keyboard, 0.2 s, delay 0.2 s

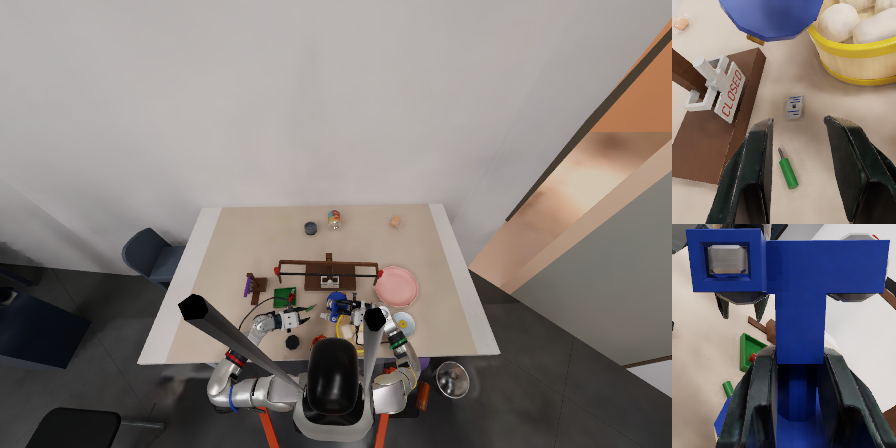R -10 908 346, -99 0 14, 10 -67 73, 20. L -111 947 327, 82 43 37, 18 43 -89, 29. Camera 1077, 0 78 63, 100 0 0

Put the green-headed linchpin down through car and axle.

R> x20 L> a9 f18 w9 k5 q4 l1
